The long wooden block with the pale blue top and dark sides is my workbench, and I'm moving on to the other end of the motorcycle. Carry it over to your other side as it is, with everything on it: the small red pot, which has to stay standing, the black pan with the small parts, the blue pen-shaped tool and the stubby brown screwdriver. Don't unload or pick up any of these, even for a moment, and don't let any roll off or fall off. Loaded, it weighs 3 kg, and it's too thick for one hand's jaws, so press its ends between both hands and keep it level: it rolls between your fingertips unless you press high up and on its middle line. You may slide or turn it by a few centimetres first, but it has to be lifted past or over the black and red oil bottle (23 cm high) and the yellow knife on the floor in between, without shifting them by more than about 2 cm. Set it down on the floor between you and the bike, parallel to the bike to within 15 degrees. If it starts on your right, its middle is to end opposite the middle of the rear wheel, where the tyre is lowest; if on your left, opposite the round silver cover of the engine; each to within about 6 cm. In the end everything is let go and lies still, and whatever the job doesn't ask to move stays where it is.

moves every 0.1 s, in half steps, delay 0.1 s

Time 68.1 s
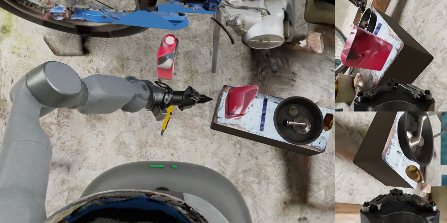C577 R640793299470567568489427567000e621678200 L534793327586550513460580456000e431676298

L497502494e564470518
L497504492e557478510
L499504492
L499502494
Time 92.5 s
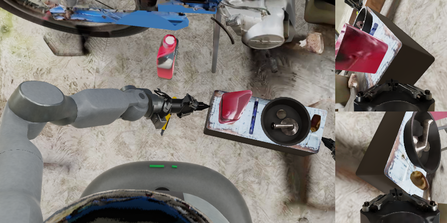C577 R625797298464570562483430570000e629659232 L533798322585551514459580456000e420688289

R403472538508492521500 L597426448494510479500
R405468540508492521500 L595424448494512479500
R408464541508492521500 L597420448494512479500
R410462543510494521500 L599418446494512477500
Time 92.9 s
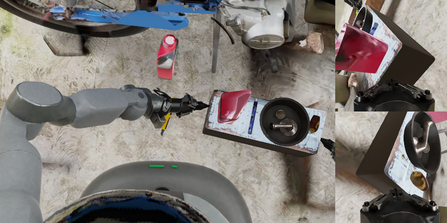C577 R624796297462570560483431570000e629659232 L532798322584552514458580456000e419688288

R412464543510494521500 L599418444492512477500
R410466543510494521500 L595420442492512477500
R408468543510494519500 L591420445492512477500e512506499
R402470544510494519500 L587424447493510475500e510508497
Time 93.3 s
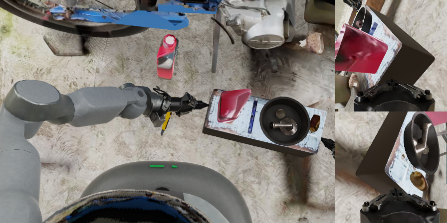C577 R624795297460569560483430569000e629659232 L532797323584552513458579456000e418687289

R398470544508494521500 L581424450493510475500
R392472545508494521500 L576424452493510475500
R386474548508494519500 L570426455494510477500
R500500500500500500500 L500500500500500500500
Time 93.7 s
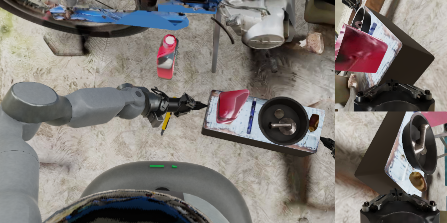C577 R621794298457568560483429568000e629659232 L529799323584553514457579456000e416688288

R500500500500500500500 L500500500500500500500
R520504496 L511492491
R510502499 L513492489
R518502496 L513492489
